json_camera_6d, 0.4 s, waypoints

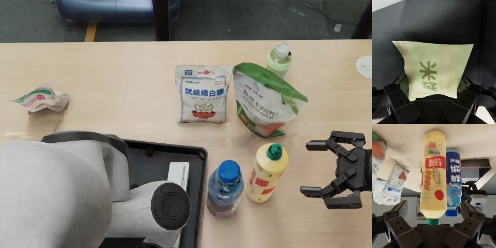R 229 83 776, -86 2 50, -25 85 -46, 85. L -158 206 885, -42 26 87, -41 80 -44, 77. Camera 905, 0 -48 -88
{"right": {"position": [0.229, 0.083, 0.776], "rotation": [0.436, 0.525, 0.731, -0.250, 0.851, -0.462], "gripper": 0.085}, "left": {"position": [-0.158, 0.206, 0.885], "rotation": [0.813, 0.536, 0.229, -0.406, 0.803, -0.437], "gripper": 0.077}}

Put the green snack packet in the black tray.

{"right": {"position": [0.229, 0.083, 0.776], "rotation": [0.436, 0.525, 0.731, -0.250, 0.851, -0.462], "gripper": 0.085}, "left": {"position": [-0.159, 0.209, 0.887], "rotation": [0.814, 0.536, 0.224, -0.407, 0.801, -0.439], "gripper": 0.077}}
